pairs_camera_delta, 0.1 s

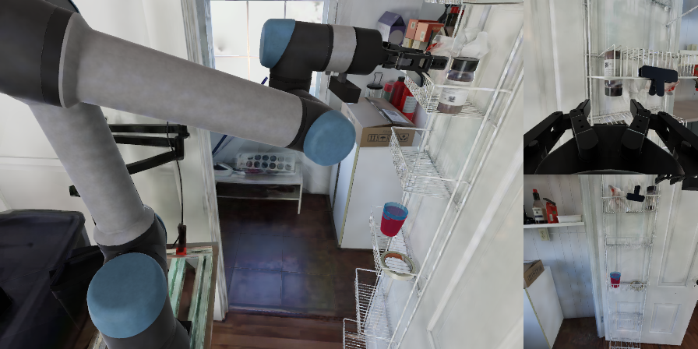R 300 -210 526, 99 3 15, -12 -52 84, 66. Camera 635, 1 -85 -53

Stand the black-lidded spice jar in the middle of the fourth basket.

position x=+35 y=+3 z=+14 rotation rx=+0.0 ry=+0.0 rz=-0.1 grip=+1
